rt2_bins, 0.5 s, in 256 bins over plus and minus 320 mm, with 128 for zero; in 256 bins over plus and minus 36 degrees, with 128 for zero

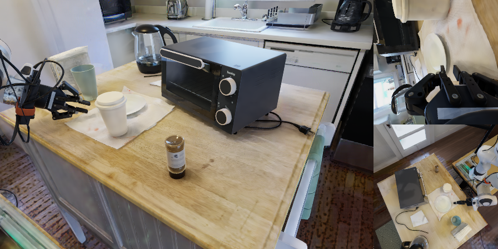R 413 120 42, 71 -49 -51, -42 29 -86, 26. Camera 14 -558 405, 70 46 -54, 53 -85 -4

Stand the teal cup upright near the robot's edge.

0 124 135 145 138 140 122 178
